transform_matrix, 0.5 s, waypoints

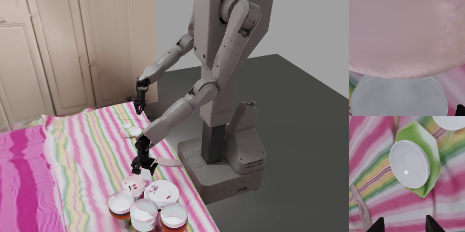R 476 -190 123, 33 55 -76, -47 -60 -64, 35. L 578 280 40, 0 0 -100, 73 -68 0, 89. Base. Camera 891 1557 1315, -30 -77 -56, -93 36 0
right matrix: 0.815 -0.474 0.334 0.476 -0.576 -0.603 0.552 -0.190 -0.060 -0.642 -0.764 0.123; gripper: 0.035
left matrix: 0.681 0.732 -0.004 0.578 0.733 -0.681 0.001 0.280 -0.002 -0.003 -1.000 0.040; gripper: 0.089
base: 0.000 0.000 0.000

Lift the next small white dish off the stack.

right matrix: 0.815 -0.471 0.337 0.480 -0.576 -0.601 0.554 -0.191 -0.058 -0.645 -0.762 0.130; gripper: 0.036
left matrix: 0.679 0.734 -0.011 0.578 0.734 -0.679 -0.001 0.280 -0.008 -0.008 -1.000 0.040; gripper: 0.090
